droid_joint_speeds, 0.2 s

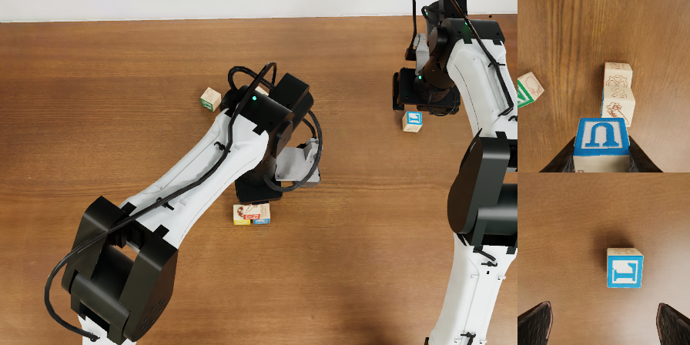R joints -5 132 117 -67 0 2, 484 -286 85, 13 -3 -99, -11 -99 2, 66. L joints -37 116 98 -72 -1 47, 316 20 115, 2 0 -100, -99 -12 -2, 30. Camera 18 45 888, 39 -4 -92, -3 -100 3

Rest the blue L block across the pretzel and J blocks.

[-0.07, 0.09, 0.05, 0.03, -0.01, -0.07, 0.34, -0.08, 0.14, 0.12, -0.01, 0.00, 0.08, 0.81]
